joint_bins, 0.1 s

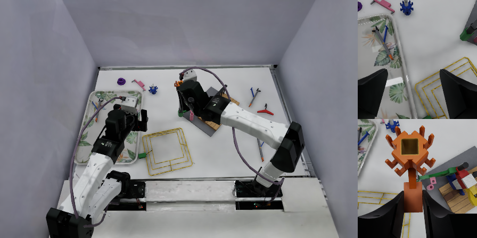R joints 54 95 86 -27 29 18, 333 24 256, 80 29 -52, 35 -94 2, 26. L joints -16 42 34 -14 -2 0, 280 234 202, 89 -22 -39, -24 -97 0, 82. Camera -173 54 959, 50 0 -87, -1 -100 0

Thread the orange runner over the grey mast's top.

128 128 128 128 128 128 0 128 128 128 128 128 128 255
